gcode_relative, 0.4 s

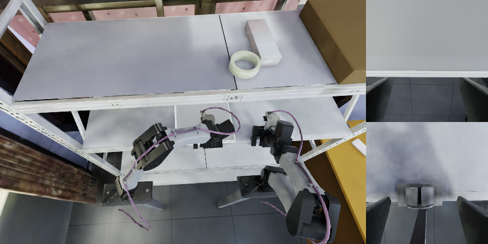R 221 -340 25, 71 0 -71, -1 -100 0, 86. L 205 -63 14, 40 1 -92, 0 -100 -1, 86. Camera -120 50 884, 47 -1 -88, -5 -100 -2

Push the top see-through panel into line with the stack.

T1 G91 G1 X0.0 Y0.0 Z0.0 A0.0 B0.0 C0.0 S82.7
T2 G91 G1 X-1.6 Y0.0 Z1.0 A0.0 B0.0 C0.0 S87.0
